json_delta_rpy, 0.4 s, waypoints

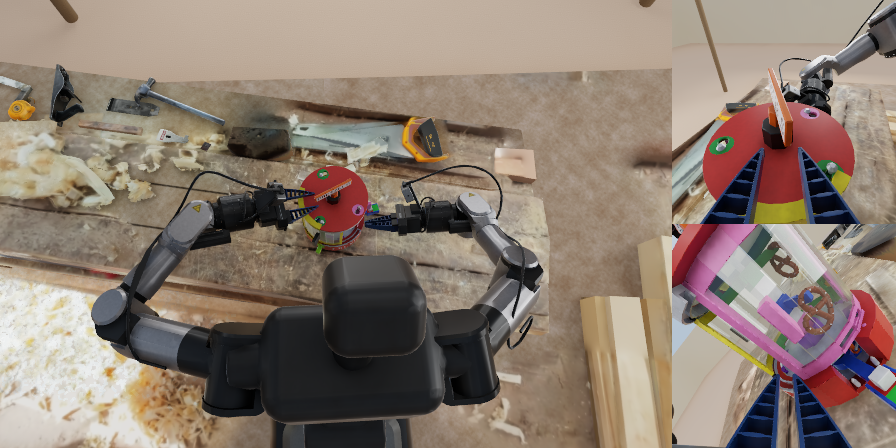R 359 -88 80, -1 99 -13, 71 -9 -70, 12. L 379 70 232, 23 -95 -21, -97 -23 -2, 31. Camera -14 33 1271, 30 -2 -95, -5 -100 1

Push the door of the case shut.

{"right": {"position": {"x": -0.1, "y": 0.0, "z": 0.2}, "grip": 0.13}, "left": {"position": {"x": -33.9, "y": 62.3, "z": 1.6}, "rotation": {"roll": -8.6, "pitch": -5.5, "yaw": 1.5}, "grip": 0.30}}
